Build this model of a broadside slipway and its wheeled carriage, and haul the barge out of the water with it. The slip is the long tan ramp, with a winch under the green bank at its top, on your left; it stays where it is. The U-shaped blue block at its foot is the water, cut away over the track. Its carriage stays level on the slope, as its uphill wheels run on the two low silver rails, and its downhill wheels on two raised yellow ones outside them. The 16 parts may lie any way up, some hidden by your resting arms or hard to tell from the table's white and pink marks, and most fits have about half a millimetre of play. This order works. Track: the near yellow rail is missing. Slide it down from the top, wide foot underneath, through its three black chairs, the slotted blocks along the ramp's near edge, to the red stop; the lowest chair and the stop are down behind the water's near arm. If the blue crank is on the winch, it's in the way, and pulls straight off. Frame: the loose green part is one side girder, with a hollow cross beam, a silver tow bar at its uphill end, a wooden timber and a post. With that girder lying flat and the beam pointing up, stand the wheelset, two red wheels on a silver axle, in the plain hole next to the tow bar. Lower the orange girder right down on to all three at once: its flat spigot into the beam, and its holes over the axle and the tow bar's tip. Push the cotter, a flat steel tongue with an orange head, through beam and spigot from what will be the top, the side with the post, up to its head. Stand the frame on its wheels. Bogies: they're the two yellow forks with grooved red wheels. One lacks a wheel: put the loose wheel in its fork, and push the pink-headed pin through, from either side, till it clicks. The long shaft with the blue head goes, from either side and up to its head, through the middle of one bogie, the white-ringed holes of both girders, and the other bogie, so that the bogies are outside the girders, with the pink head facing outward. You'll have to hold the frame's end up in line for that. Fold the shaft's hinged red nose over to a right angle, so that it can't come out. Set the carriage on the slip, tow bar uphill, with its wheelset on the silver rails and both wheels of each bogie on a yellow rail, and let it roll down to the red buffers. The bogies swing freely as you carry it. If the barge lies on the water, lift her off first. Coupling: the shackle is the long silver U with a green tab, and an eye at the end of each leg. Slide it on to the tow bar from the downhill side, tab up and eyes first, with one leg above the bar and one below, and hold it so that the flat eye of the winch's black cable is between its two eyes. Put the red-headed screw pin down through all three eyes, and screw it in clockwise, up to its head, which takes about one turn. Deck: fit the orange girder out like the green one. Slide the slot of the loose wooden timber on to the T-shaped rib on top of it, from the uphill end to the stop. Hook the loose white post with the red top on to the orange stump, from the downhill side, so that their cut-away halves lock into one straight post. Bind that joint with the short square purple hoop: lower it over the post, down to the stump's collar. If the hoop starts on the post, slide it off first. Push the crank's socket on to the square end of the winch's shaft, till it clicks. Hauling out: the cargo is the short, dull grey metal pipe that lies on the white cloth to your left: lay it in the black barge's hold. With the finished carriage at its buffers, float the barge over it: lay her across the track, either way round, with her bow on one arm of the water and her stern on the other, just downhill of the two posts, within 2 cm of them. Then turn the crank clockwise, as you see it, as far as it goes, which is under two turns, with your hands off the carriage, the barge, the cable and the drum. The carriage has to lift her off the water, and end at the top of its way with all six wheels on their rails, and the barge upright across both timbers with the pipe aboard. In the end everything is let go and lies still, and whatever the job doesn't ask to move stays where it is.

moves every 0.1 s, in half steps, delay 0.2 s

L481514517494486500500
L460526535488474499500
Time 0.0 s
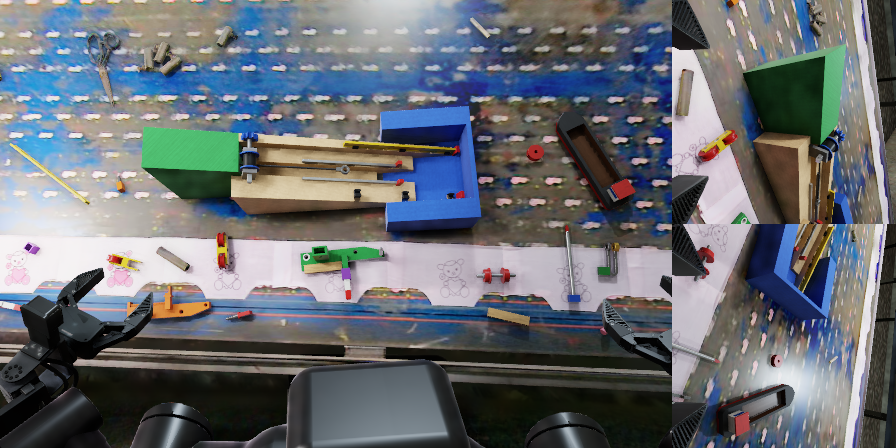C575 R612726275471557577593500536103e575705164 L394727280534559573591500458104e423708171

L442538560482460499469
L427548577480446499469e448524585
L426548587484444499460e463532608
L426548587486444499462
L423546593492440499460
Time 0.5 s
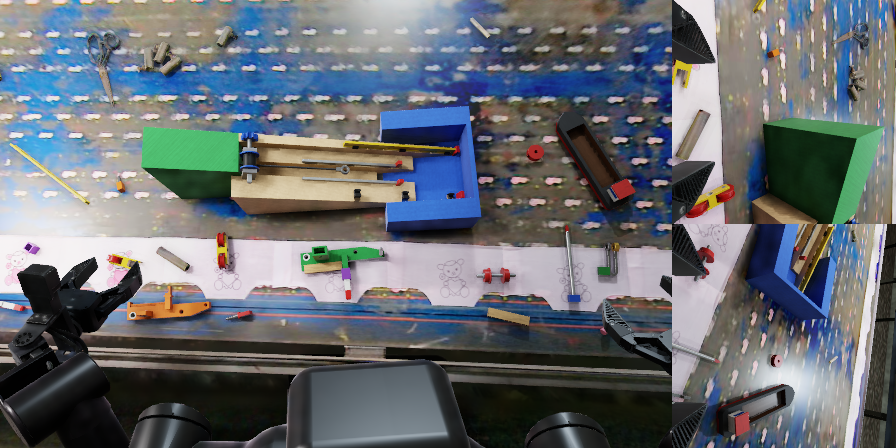C575 R612726275471557577593500536103e575705164 L376739292503572570600495500072e419713186

L425544597496440500461
L429546595500440500473
L431548596502438500486
L435550598508438501495
L435552598510438503500
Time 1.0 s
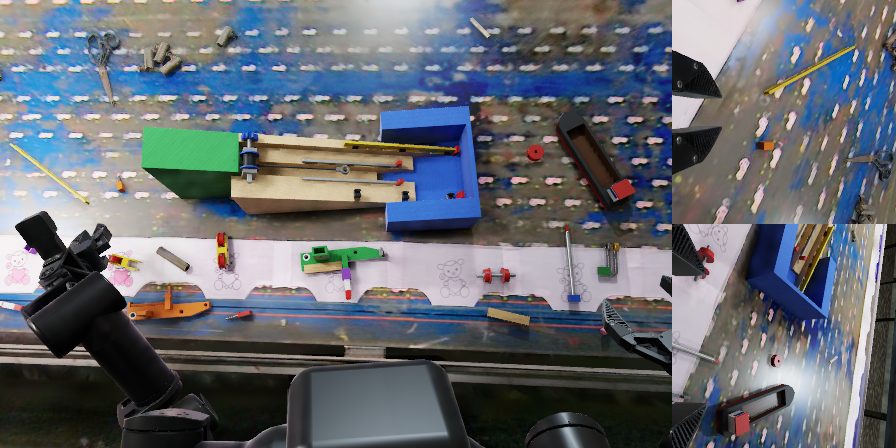C575 R612726275471557577593500536103e575705164 L352754311463576554584502555023e426718220

L455544577510454501500
L476530562510468497500e510470563
L482514525504482500500
L495504510
hold
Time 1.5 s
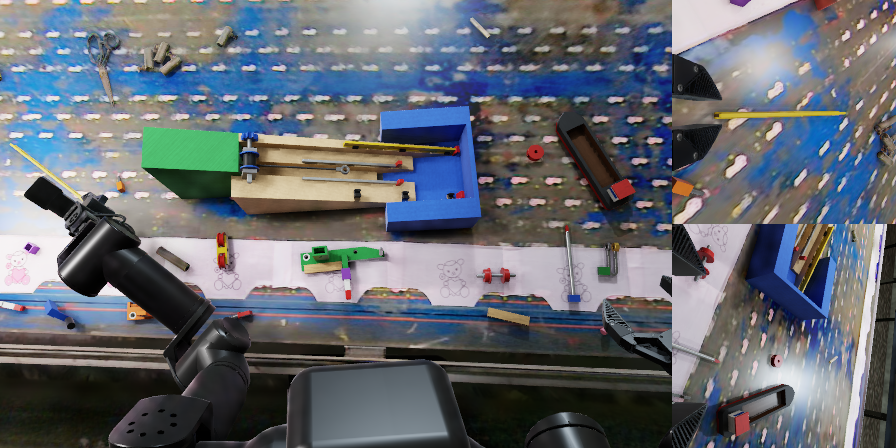C575 R612726275471557577593500536103e575705164 L340763327443571541558500581022e437713246

hold
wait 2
L483516511500500498500
L466530524
L462534525
L466532524e448486504
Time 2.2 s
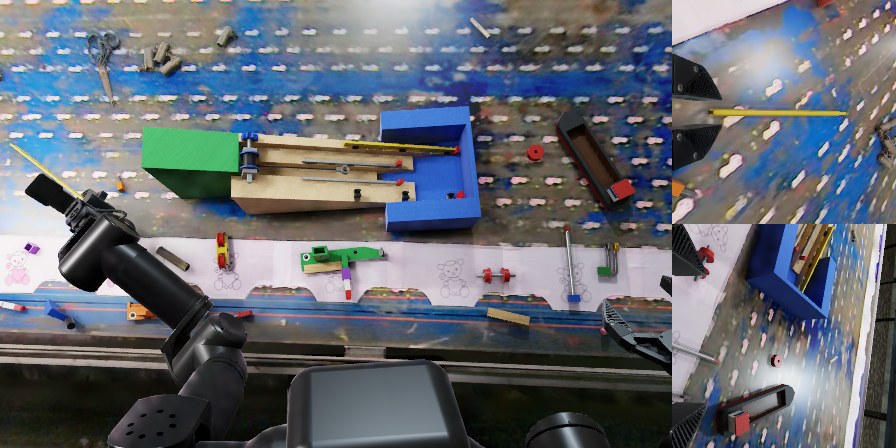C575 R612726275471557577593500536103e575705164 L337766329443571541558500581022e434711247

L477526514e454492497
L480516505
L492508503
L500502504
L500498504500502500479
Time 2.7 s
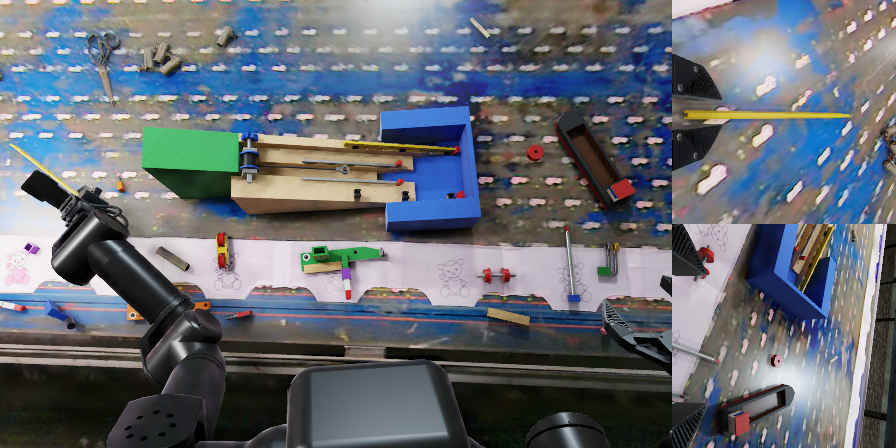C575 R612726275471557577593500536103e575705164 L332772332443572541558500581022e426709249

L500498502500502500479
L500498502500500498486
hold
hold
hold
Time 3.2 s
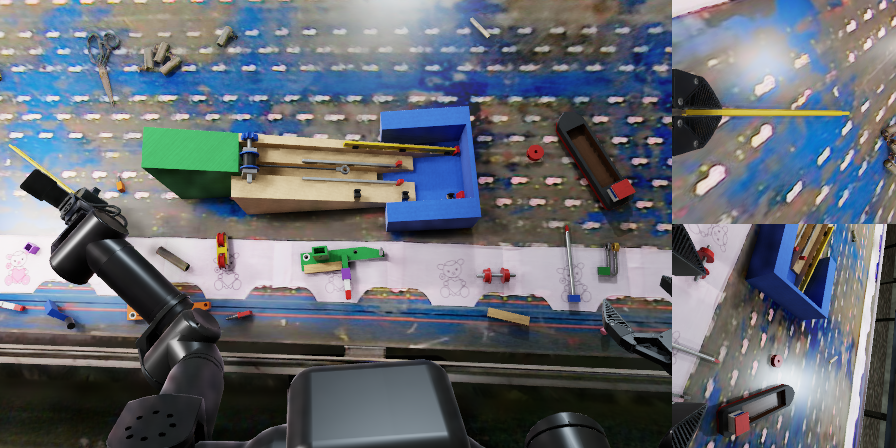C575 R612726275471557577593500536103e575705164 L332771333444572541558499581005e426709249

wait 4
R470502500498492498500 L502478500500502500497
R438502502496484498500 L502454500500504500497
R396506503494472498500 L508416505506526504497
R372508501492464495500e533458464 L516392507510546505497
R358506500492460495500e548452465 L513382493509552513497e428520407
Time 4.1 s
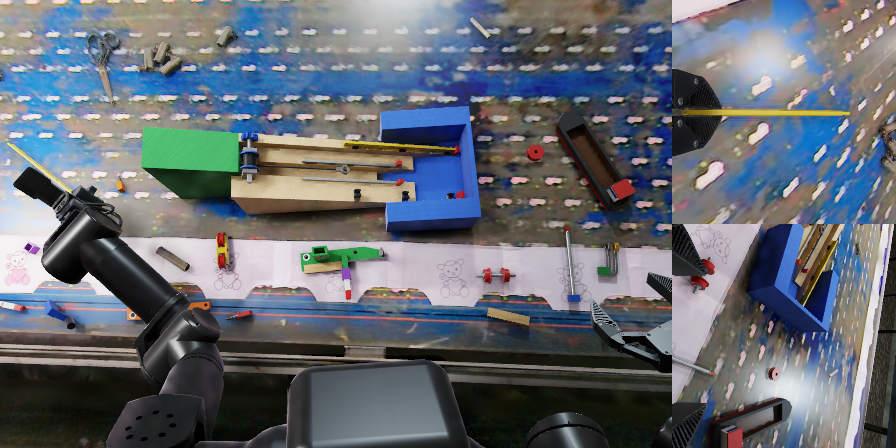C575 R601726276464559572589499545103e576703162 L334763334449572547565497576005e423709245

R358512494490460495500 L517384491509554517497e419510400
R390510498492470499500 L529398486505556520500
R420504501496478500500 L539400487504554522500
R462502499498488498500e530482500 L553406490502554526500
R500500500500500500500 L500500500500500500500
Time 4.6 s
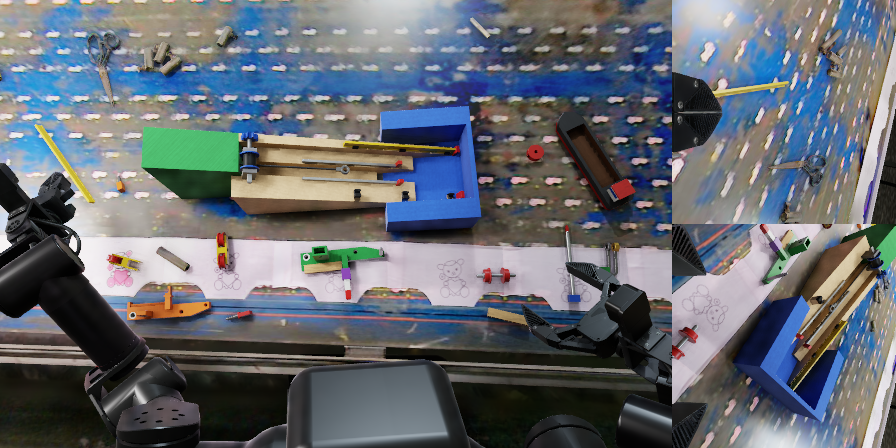C575 R572727277447564556573500568103e584697159 L342734334471562573593500537000e409711228

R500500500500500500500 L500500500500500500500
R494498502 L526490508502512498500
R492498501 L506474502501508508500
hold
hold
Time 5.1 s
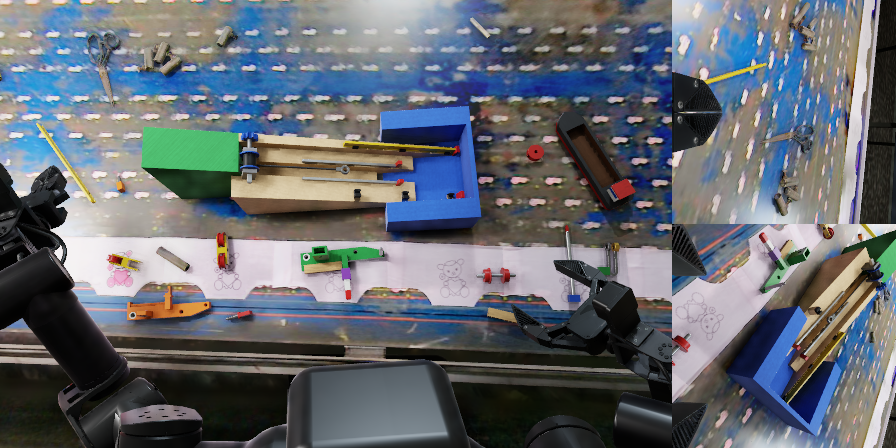C575 R570727277446564556572500569103e586695159 L344729334475560576596503529000e404710221

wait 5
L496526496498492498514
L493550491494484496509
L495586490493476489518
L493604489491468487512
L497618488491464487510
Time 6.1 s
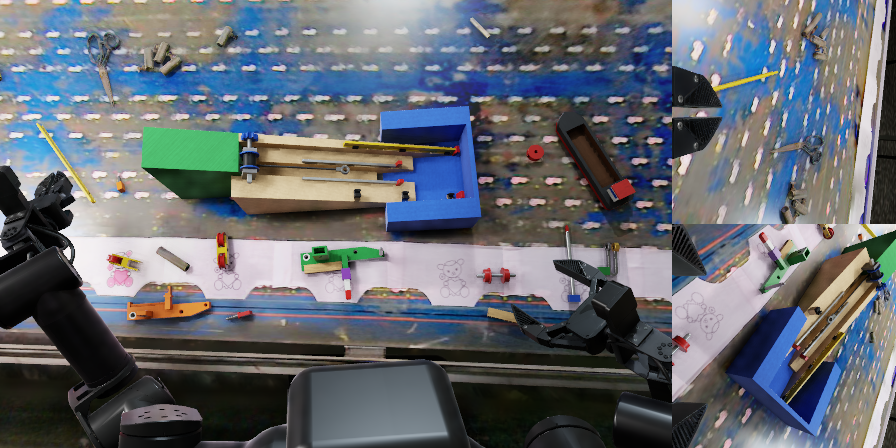C575 R570727277446564556572500569103e586695159 L342738332468563570592504538011e409712224

L495612490493464489505
L499590492495474490500
L502564496497482492500
L496526500498490496500
L502510502
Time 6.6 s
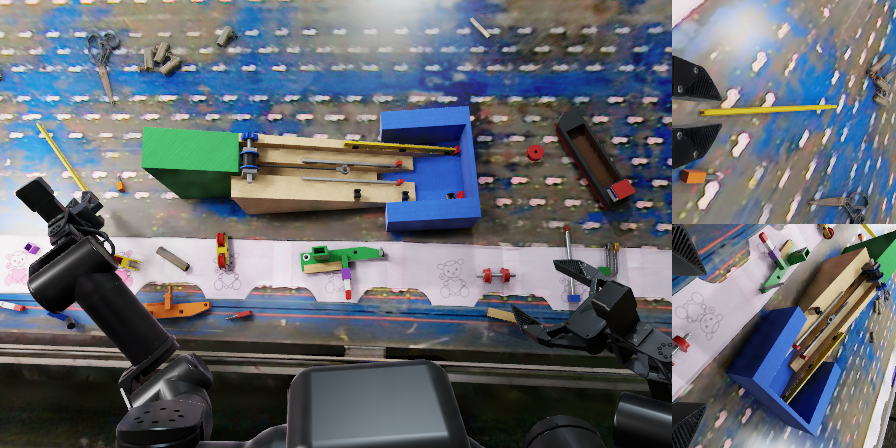C575 R570727277446564556572500569103e586695159 L340763328456571555579501561020e421715231

L498498502
hold
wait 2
L487516513
L478532527500498498500
L478534531
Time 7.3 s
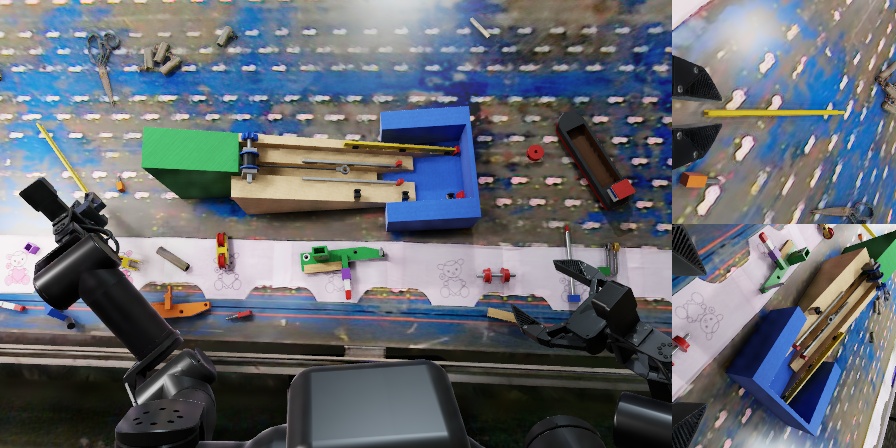C575 R570727277446564556572500569103e586695159 L340765329456571555578500562020e421715234

L480528531
L486520523
L491514515
L495504510
L500500506e490498493
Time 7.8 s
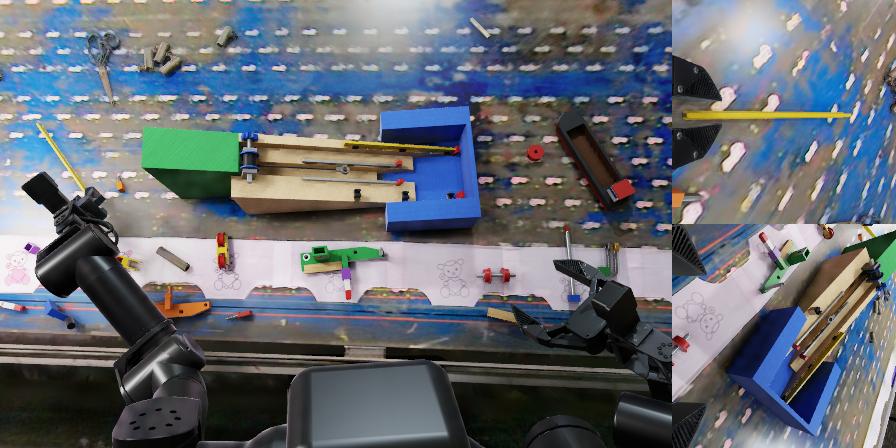C575 R570727277446564556572500569103e586695159 L335772335456572554578500563020e418711239

L502498504502500502480e493500491
L498500498500500502480
L500500498500500500487
L502500502
hold
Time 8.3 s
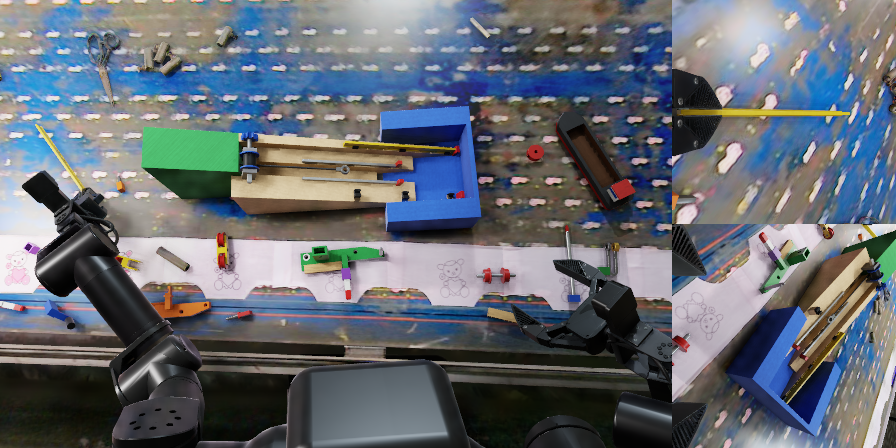C575 R570727277446564556572500569103e586695159 L335772335456572554577500563005e418712237

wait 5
L517500481
L535498460
L542504445
L542506443
L542506443
L542504445e525522434
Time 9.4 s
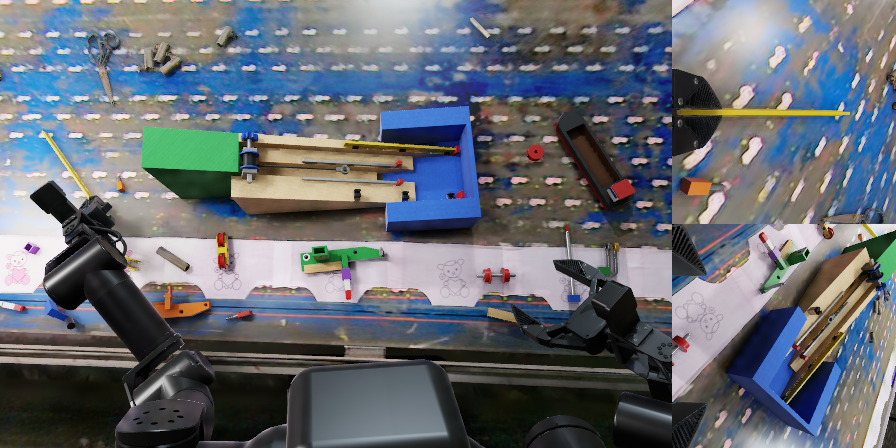C575 R570727277446564556572500569103e586695159 L342772327456571555578500563005e423716230

L531504454e510514441
L519504461
L511504481
L507504492
L502500498500500500518
